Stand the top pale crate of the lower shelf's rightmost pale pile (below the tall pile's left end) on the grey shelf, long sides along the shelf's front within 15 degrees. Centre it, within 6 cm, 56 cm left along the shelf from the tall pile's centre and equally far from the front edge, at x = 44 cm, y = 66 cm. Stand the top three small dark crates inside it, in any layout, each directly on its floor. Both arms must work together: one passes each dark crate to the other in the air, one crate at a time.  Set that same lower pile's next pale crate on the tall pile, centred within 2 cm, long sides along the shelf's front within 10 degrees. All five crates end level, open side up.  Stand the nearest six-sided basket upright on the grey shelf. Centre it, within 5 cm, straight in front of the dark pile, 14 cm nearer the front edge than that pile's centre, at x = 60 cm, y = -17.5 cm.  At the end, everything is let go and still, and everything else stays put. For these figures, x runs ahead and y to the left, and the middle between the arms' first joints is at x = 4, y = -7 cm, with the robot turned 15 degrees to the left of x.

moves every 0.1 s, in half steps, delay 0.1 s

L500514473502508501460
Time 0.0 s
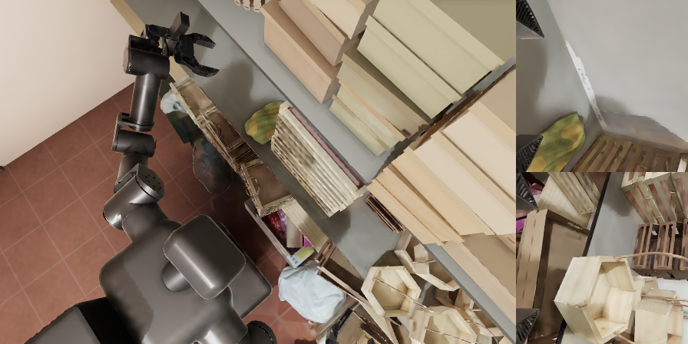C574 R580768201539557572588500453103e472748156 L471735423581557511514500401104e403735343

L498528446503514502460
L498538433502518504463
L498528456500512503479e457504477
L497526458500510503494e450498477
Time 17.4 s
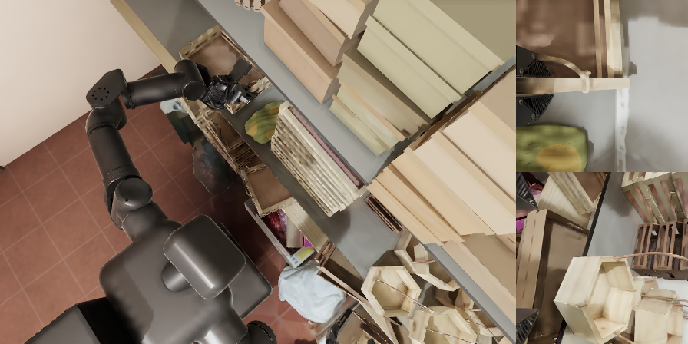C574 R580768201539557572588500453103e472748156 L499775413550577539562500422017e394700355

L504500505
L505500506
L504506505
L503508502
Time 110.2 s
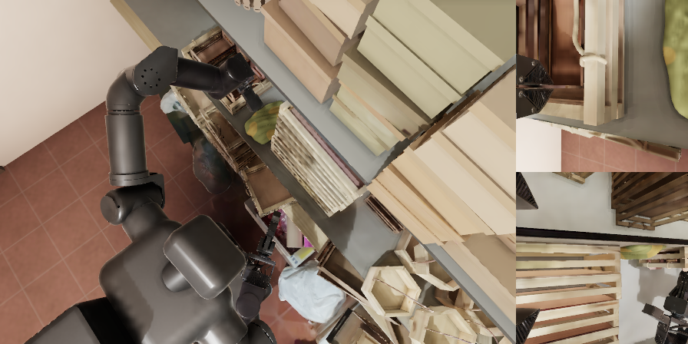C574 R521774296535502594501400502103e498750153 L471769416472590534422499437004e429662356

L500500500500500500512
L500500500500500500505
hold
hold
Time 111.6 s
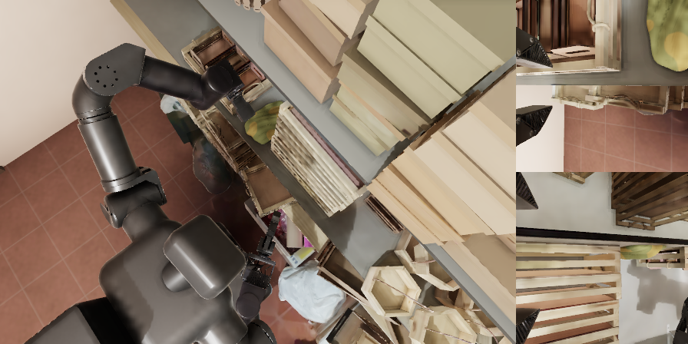C574 R521774296535502594501400502103e498750153 L464749397472590534422500437046e415647348

hold
hold
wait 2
R526478472497502500479
R554456445493506502479
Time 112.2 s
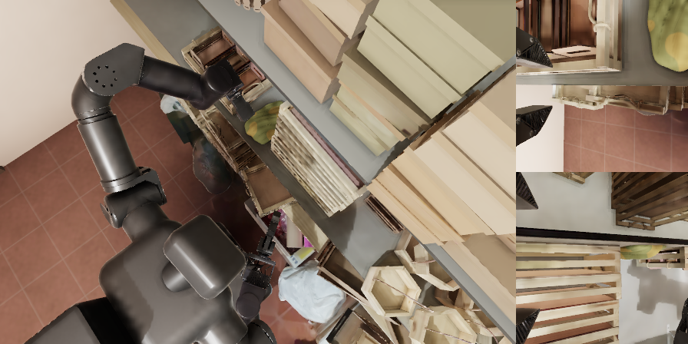C574 R522774295535503594502400502102e499748152 L464748397472590534422500437046e415647348

R567444431493508502483
R565442431494508501492
R565444431493508500500
R563444430492508501500
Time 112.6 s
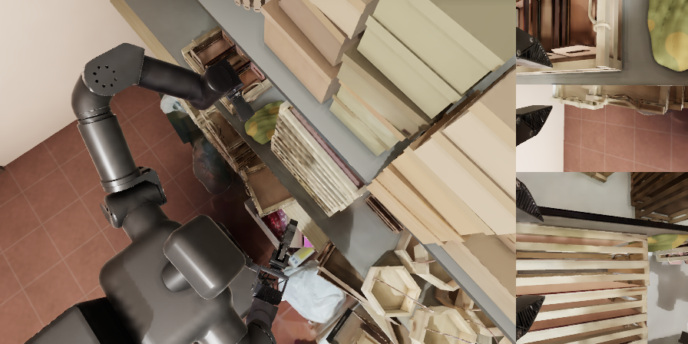C574 R535763282540507591504400506082e507736141 L464748397472590534422500437046e415647348

R562444431492508501500
R561442433494508501500
R559444435493506502500
R557446435492504501500
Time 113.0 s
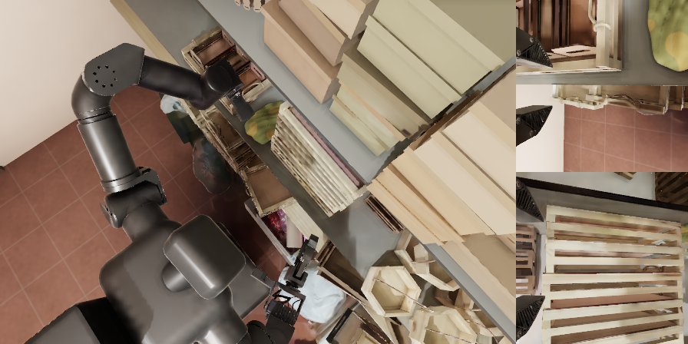C574 R550752268547511587506401510082e519716132 L464749397472590534422500437046e415647348

R547446441490502500500
R567444418489508502500e330434430
R587436401487512500500e319438441
R593430397487514498500e342448466
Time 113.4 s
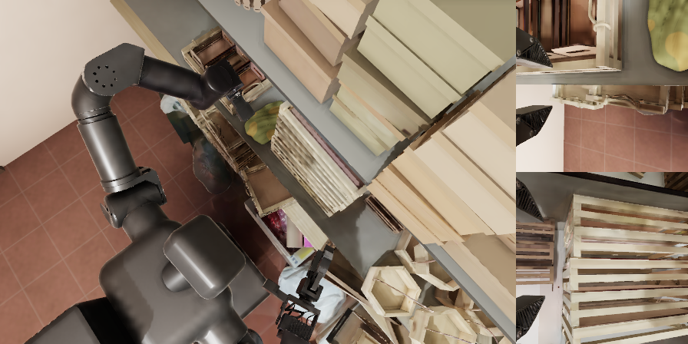C574 R558742258548516586510401513082e513699126 L464749397472590534422500437046e415647348

R587430408489514494500
R579436422491512496500
R573440427491510498500
R573438427492508497500
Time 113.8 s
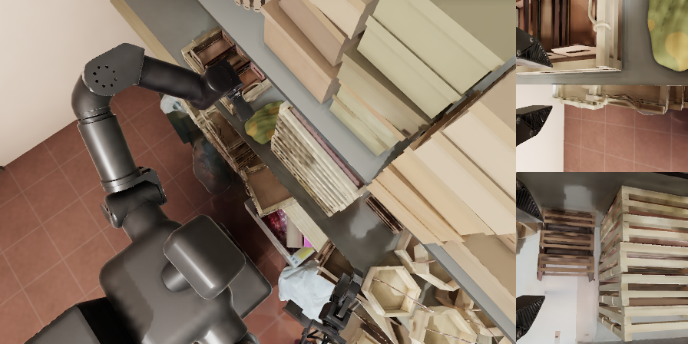C574 R574730241554523581513403519082e491693122 L464749397472590534422500437046e415647348

R574436428492508497500e473510502
R574438428492510497500e486514502
R573432430494510498500
R570438430493510500500
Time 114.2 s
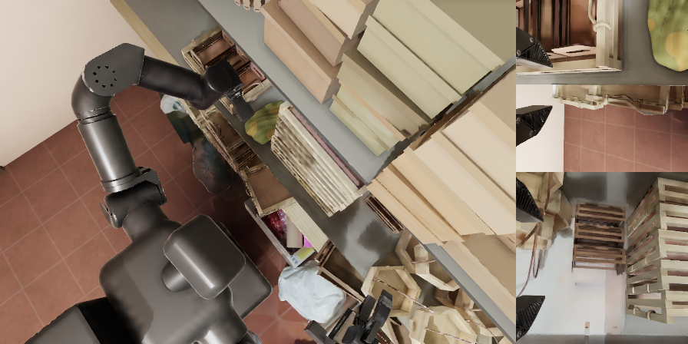C574 R587719228558527577515404523082e486693122 L464749397472590534422500437046e415647348

R571438429492510497500
R567438431494508498500
R541460459496506499500
R516484485
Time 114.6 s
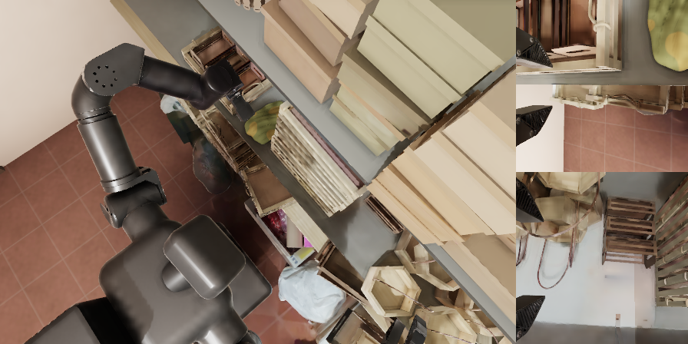C574 R600708214563531572517405526082e489691122 L464749397472590534422500437046e415647348

Re503510500
Re503510500
hold
hold
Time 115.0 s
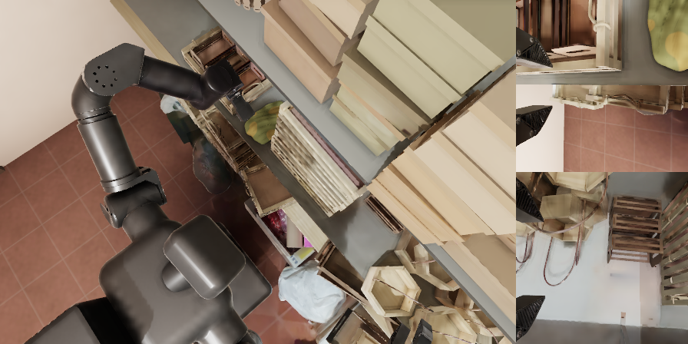C574 R601707213563531571517405527082e490692122 L464749397472590534422500437046e415647348

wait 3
R505508506
R512518511
R516522512
R516524512
